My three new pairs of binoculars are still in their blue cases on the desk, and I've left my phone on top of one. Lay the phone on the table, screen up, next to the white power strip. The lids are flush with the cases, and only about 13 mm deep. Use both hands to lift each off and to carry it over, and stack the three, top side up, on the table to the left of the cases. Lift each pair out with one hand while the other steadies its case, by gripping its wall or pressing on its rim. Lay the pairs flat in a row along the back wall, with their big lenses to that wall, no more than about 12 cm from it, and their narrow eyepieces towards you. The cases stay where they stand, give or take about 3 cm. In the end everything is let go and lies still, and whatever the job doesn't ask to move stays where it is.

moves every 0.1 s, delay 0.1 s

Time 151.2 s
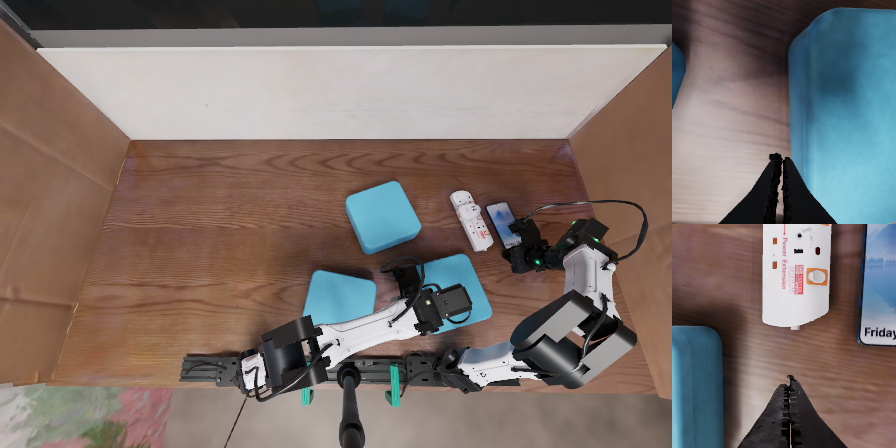C568 R616701308479591536595510530000 L548700275514595526596480521000

R480502477504497508500
R481503479503497508500
R481503480502498508500
R482503480501498507500
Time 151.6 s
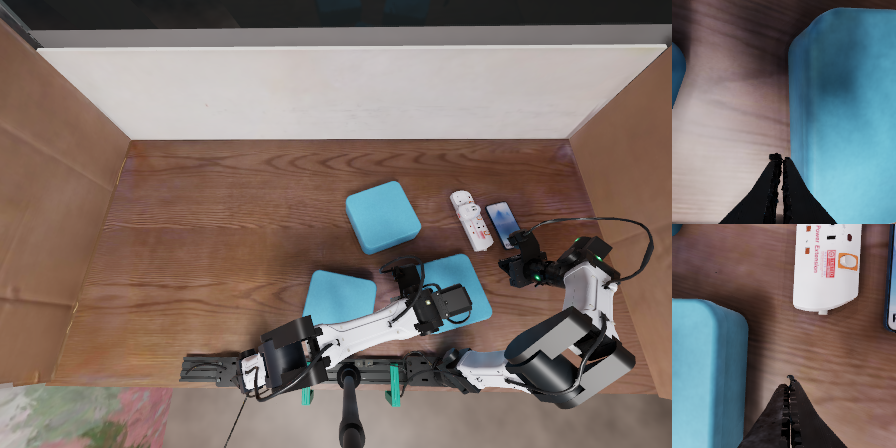C568 R612699301474588540594513533000 L548700275514595526596480521000

R485503483501498506500
R486504485501499506500
R487505486500499506500
R489505489500499505500
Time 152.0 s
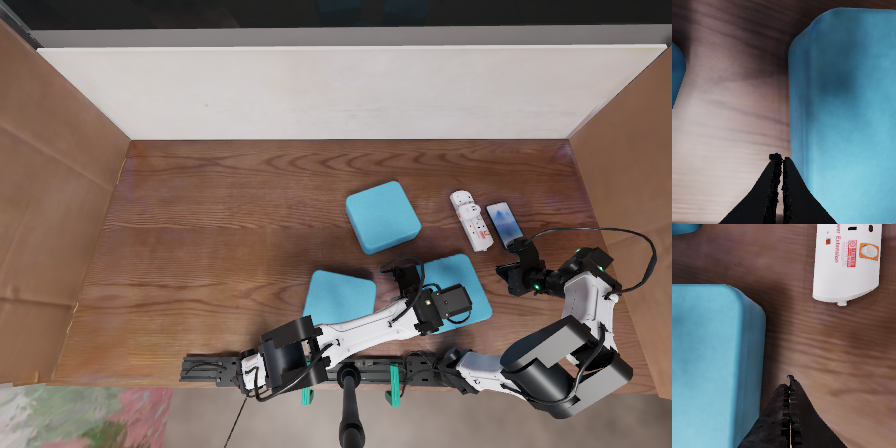C568 R609699297470586542593515535000 L548700275514595526596480521000

R489505489500499505500
R489505488499500505500
R489505489499500505500
R490505490499500505500
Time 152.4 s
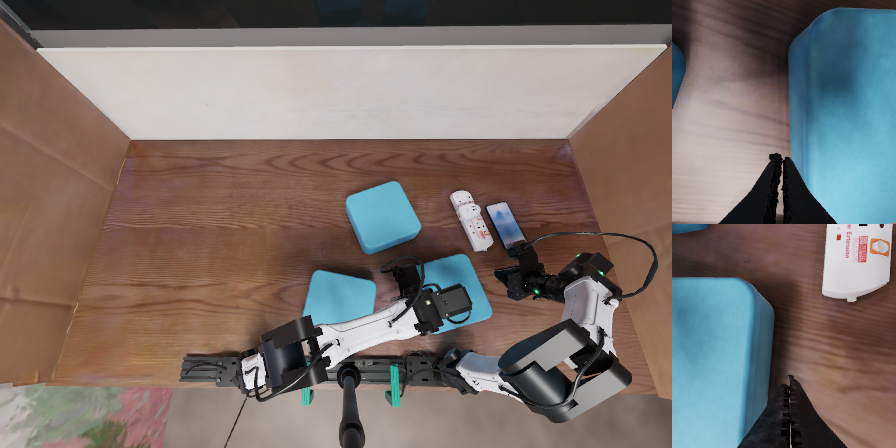C568 R608699295469585543592516536000 L548700275514595526596480521000

R489505489499500505500
R490505491499500505500
R491505492499500504500
R493506494499500504500
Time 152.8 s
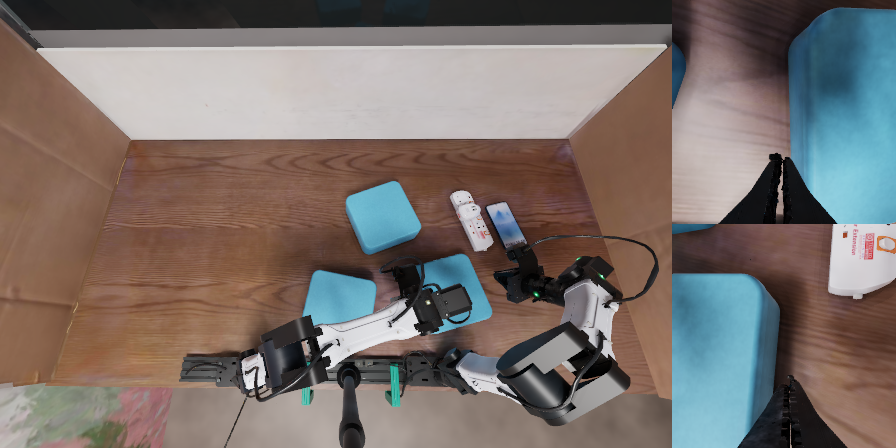C568 R607698294468584543592516536000 L548700275514595526596480521000

R493506494498501504500
R493506494498501504500
R493506494498501504500
R494504495498501503500
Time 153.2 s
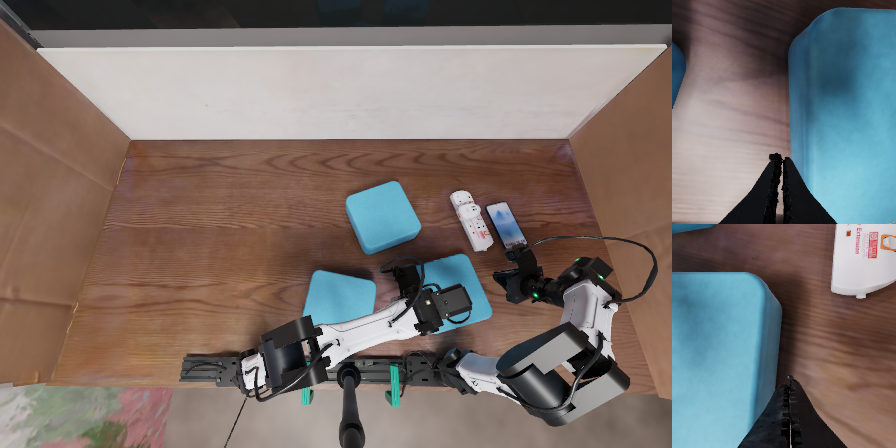C568 R606699293467584543592517536000 L548700275514595526596480521000

R497502497
R498501499
hold
hold
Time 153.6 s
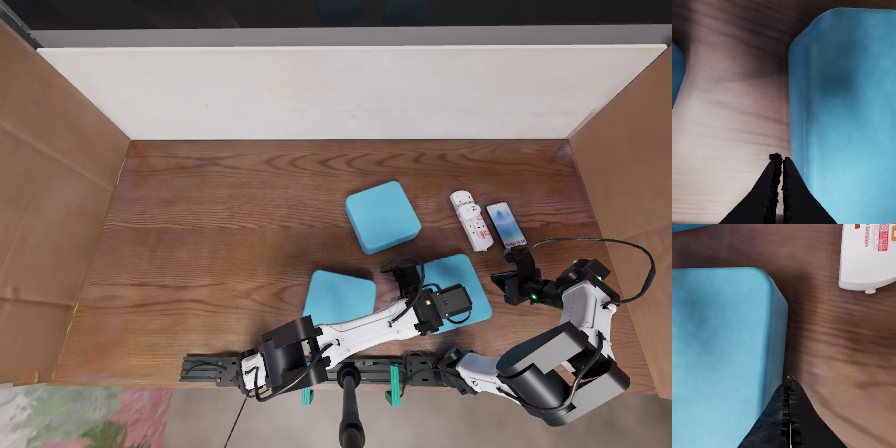C568 R605700292466584542591519536000 L548700275514595526596480521000

hold
R499505501 L500504502
R499510501 L500509505
R498515501 L500515504
R499516502 L499519503
R499513501 L495519501
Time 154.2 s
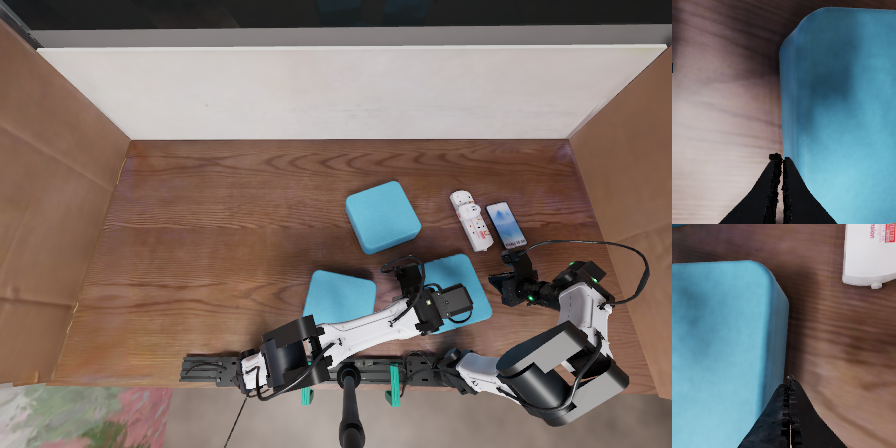C568 R605702292466584542592519535000 L550701276517595527595477521000

R497513500 L493520500498500503500
R497513500 L493519500498500503500
R496513500 L494519500498500503500
R497510501 L493518499498500504500
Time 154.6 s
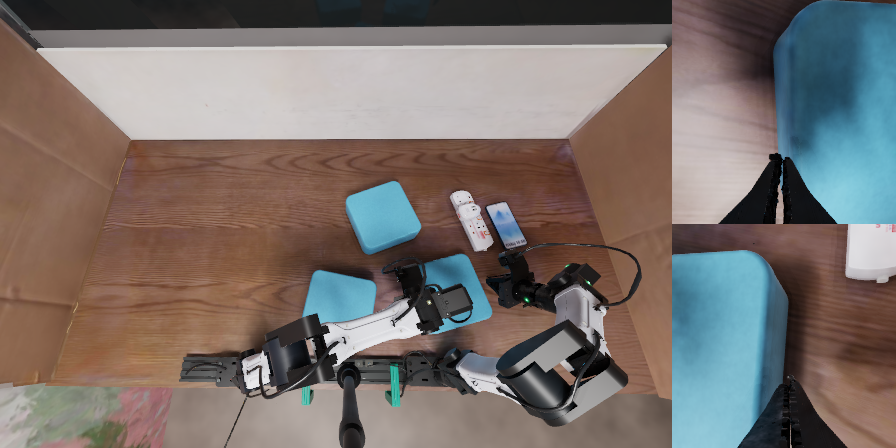C568 R604705291466584543592519535000 L551703276518595527595476520000

R495509501 L495517500498500504500
R493509500 L498515501498500503500
R492509500 L500512501
R494506502 L500506501
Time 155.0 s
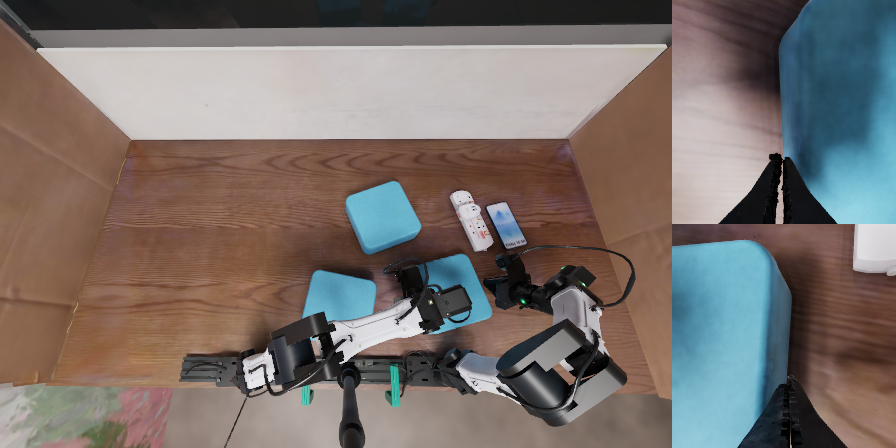C568 R603707290466584542592520534000 L551707276515595526596480521000

R497502503 L501501502
R499501504 L501499502
R499501504 L501499502
R499501504 L501499502
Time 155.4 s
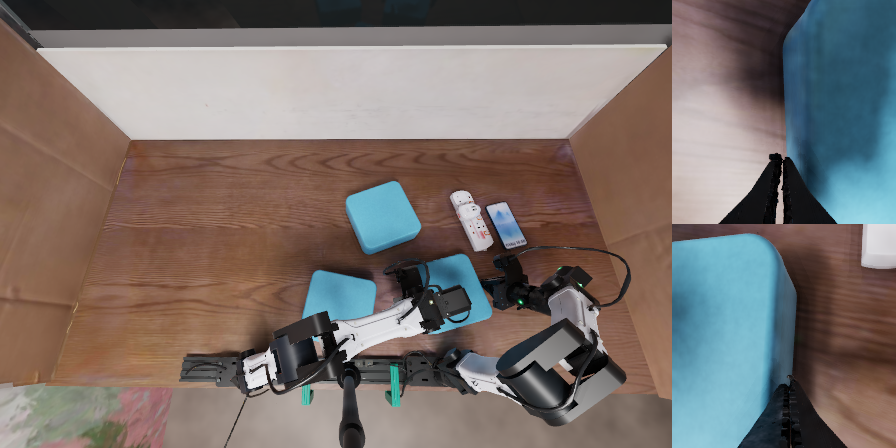C568 R602708290465584542592521534000 L551708276514596526596481521000

R499501503 L502499501
R499501502 L502499501
hold
hold
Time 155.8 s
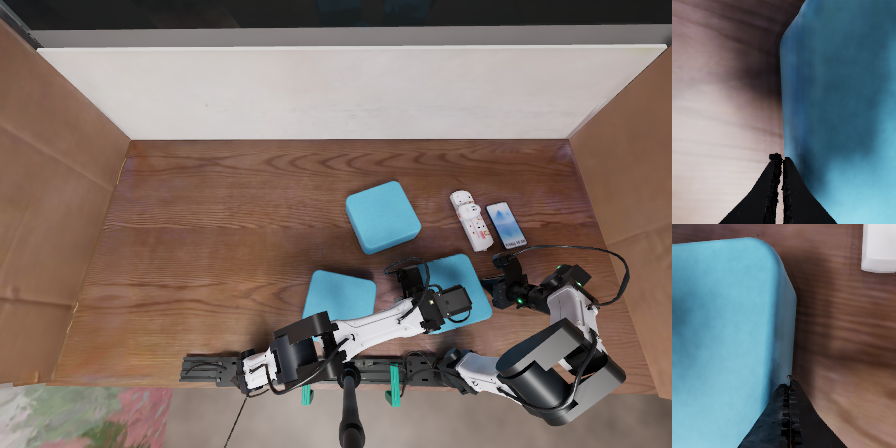C568 R602708291466584542592520535000 L551708276514596526596480520000

hold
hold
L499501502
hold
hold
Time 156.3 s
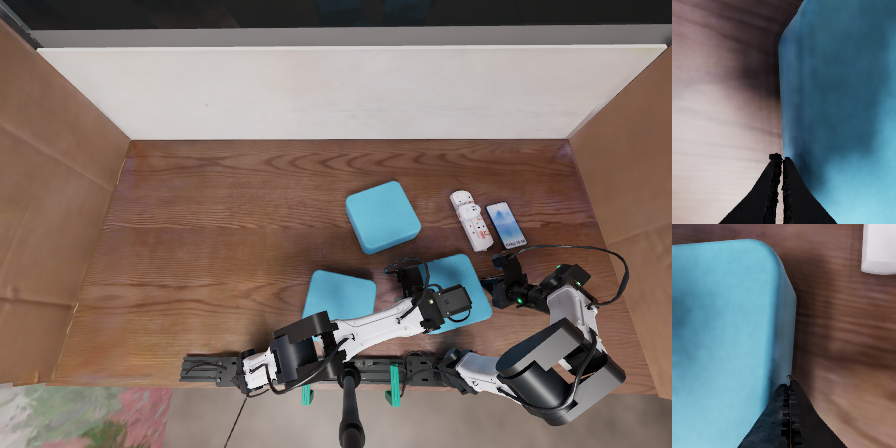C568 R602708291466584542592520535000 L552708276515596525596480521000

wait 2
R498500500 L502500501
R495499501 L505499502
R492499500500499502500 L508497502501499499500
R491499499500499503500 L507495501501500498500
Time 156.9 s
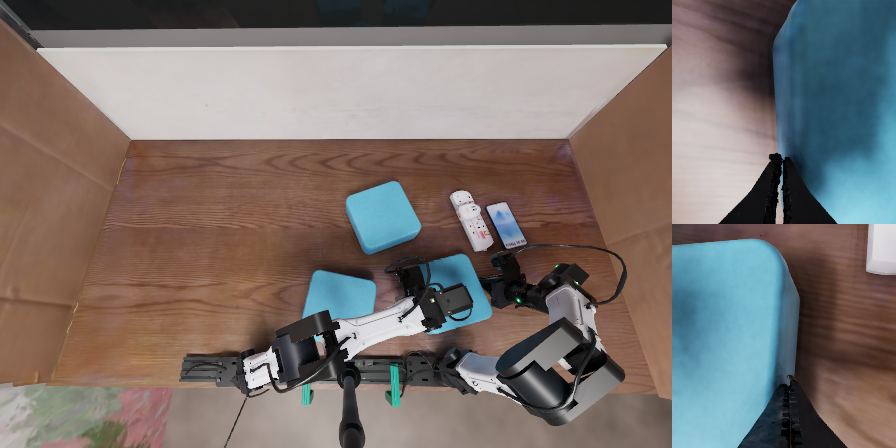C568 R601708291465584541591521535000 L553708277515595526596479521000

R489499498500499504500 L510493501501500497500
R485500497500499505500 L513491502501500495500
R484497497501499504500 L516486502502500493500
R481494497502498504500 L518480502502500491500
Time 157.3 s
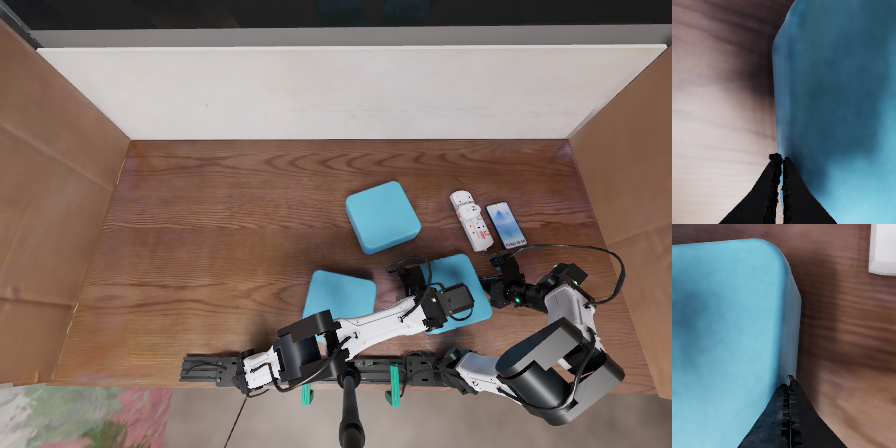C568 R601709291465584542591521535000 L553708277515596525596480521000

R481487497504498502500 L518469502503500489500
R481480497506498501500 L519457502504500487500
R481474497506498501500 L519447502504500486500
R482471498504498502500 L519437502504500485500
